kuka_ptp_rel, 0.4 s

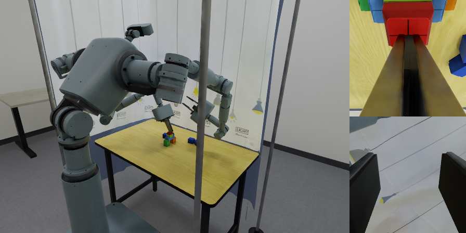R joints 25 95 -76 -45 -90 101 139, 527 -48 307, -7 91 41, 44 -34 83, 45. L joints -152 -98 133 -101 -25 95 -141, 441 16 106, 1 -49 -87, 100 -1 1, 0. Camera -547 -847 686, 72 60 -34, 64 -77 0

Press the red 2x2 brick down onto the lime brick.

R: GRIP(43.9)
L: PTP_REL {A1 -0.62, A2 2.36, A3 -2.62, A4 -5.49, A5 -2.52, A6 4.82, A7 -0.46}
L: GRIP(41.4)
